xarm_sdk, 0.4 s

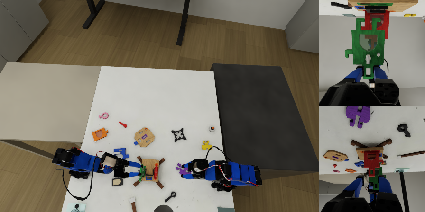R -1 -126 143, 2 74 -67, -100 4 1, 27. L -2 53 127, -4 -100 -3, 100 -4 -3, 19. Camera -90 -19 824, 47 2 -88, 8 -100 2
right.set_servo_cartesian([-0.8, -126.2, 142.8, 179.1, 47.9, -93.1])
right.set_gripper_position(203)
left.set_servo_cartesian([-1.9, 53.2, 126.5, -140.6, 87.7, 127.3])
left.set_gripper_position(141)

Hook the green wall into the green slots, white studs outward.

right.set_servo_cartesian([-0.7, -126.1, 142.7, 179.1, 47.9, -93.1])
right.set_gripper_position(204)
left.set_servo_cartesian([4.1, 53.6, 117.0, -102.1, 88.9, 166.9])
left.set_gripper_position(0)
